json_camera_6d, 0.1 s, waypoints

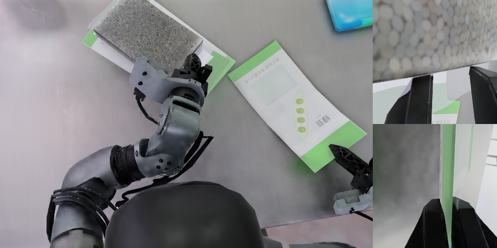R 290 49 649, -58 -60 54, -26 -49 -83, 3. L 9 -110 596, 11 -67 73, 41 -64 -65, 20. Camera 687, 0 -20 -98
{"right": {"position": [0.290, 0.049, 0.649], "rotation": [-0.770, 0.625, -0.131, -0.260, -0.494, -0.830], "gripper": 0.003}, "left": {"position": [0.009, -0.110, 0.596], "rotation": [-0.907, -0.369, -0.203, 0.407, -0.641, -0.651], "gripper": 0.020}}

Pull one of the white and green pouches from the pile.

{"right": {"position": [0.297, 0.046, 0.652], "rotation": [-0.778, 0.615, -0.128, -0.256, -0.497, -0.829], "gripper": 0.000}, "left": {"position": [0.009, -0.109, 0.595], "rotation": [-0.909, -0.365, -0.201, 0.402, -0.643, -0.652], "gripper": 0.020}}
